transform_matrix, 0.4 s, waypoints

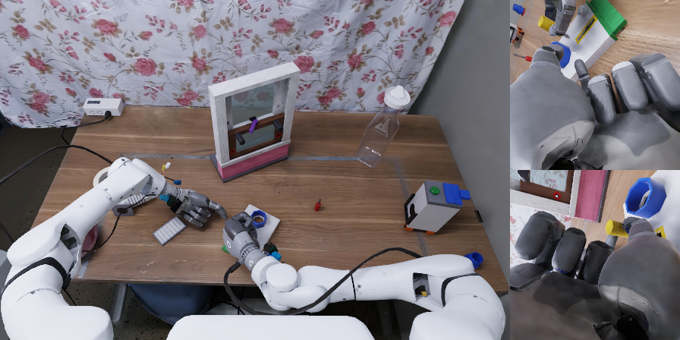R 440 28 75, 80 -33 -50, -45 -88 -14, 13, tips -34 -156 230, -33 -178 232, -13 -144 135, 8 -147 132, 29 -154 129. L 474 100 71, -55 -83 -8, 13 1 -99, 21, tips -58 150 223, -58 179 224, -25 147 126, -5 153 128, 13 161 121. Camera -9 17 968, 59 -1 -81, 1 -100 2
right matrix: 0.391 -0.455 0.800 0.440 -0.340 -0.879 -0.334 0.028 0.855 -0.141 -0.499 0.075; gripper: 0.013; thumb: -0.034 -0.156 0.230; index: -0.033 -0.178 0.232; middle: -0.013 -0.144 0.135; ring: 0.008 -0.147 0.132; little: 0.029 -0.154 0.129
left matrix: -0.824 0.131 -0.551 0.474 0.556 0.006 -0.831 0.100 -0.106 -0.991 -0.078 0.071; gripper: 0.021; thumb: -0.058 0.150 0.223; index: -0.058 0.179 0.224; middle: -0.025 0.147 0.126; ring: -0.005 0.153 0.128; little: 0.013 0.161 0.121

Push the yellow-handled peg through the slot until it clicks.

right matrix: 0.400 -0.463 0.791 0.432 -0.355 -0.874 -0.332 0.022 0.845 -0.148 -0.514 0.062; gripper: 0.000; thumb: -0.035 -0.156 0.230; index: -0.033 -0.177 0.231; middle: -0.013 -0.144 0.134
left gripper: 0.023; thumb: -0.057 0.151 0.223; index: -0.057 0.178 0.224
